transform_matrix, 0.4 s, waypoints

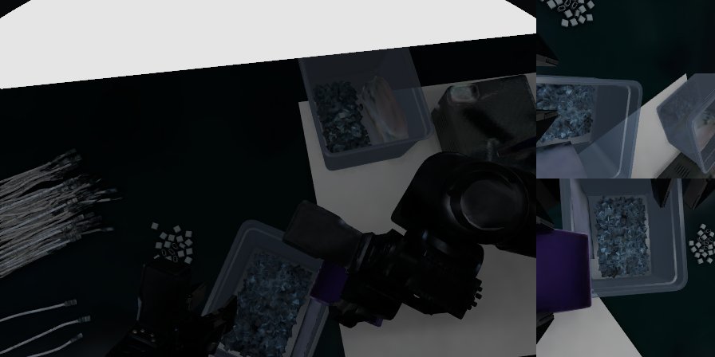R 244 -92 184, 12 16 -98, 83 -55 1, 76. L 244 92 129, 48 -45 -75, -49 -85 20, 42. Camera 160 27 920, 30 -3 -95, -11 -99 0
right matrix: 0.538 0.835 0.115 0.244 0.820 -0.550 0.159 -0.092 0.196 0.009 -0.981 0.184; gripper: 0.076
left matrix: 0.726 -0.489 0.483 0.244 -0.273 -0.850 -0.450 0.092 0.631 0.195 -0.751 0.129; gripper: 0.042

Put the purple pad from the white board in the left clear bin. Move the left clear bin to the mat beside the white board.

right matrix: 0.496 0.864 0.093 0.230 0.850 -0.504 0.153 0.010 0.179 0.003 -0.984 0.184; gripper: 0.064
left matrix: 0.718 -0.439 0.540 0.232 -0.268 -0.890 -0.369 0.164 0.643 0.120 -0.756 0.179
